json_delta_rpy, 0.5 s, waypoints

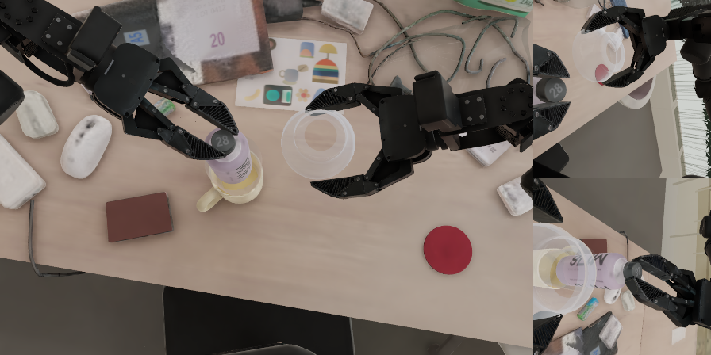R 329 -107 249, 0 87 -50, 100 0 0, 95. L 331 1 291, -44 -76 -47, -86 51 -1, 30. Camera 194 -47 807, 17 -1 -99, -6 -100 0

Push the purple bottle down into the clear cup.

{"right": {"position": {"x": -0.3, "y": -0.1, "z": -0.6}, "rotation": {"roll": -0.1, "pitch": 0.1, "yaw": 0.2}, "grip": 0.73}, "left": {"position": {"x": -0.2, "y": 0.0, "z": -89.3}, "rotation": {"roll": 0.1, "pitch": 0.5, "yaw": 0.1}, "grip": 0.14}}
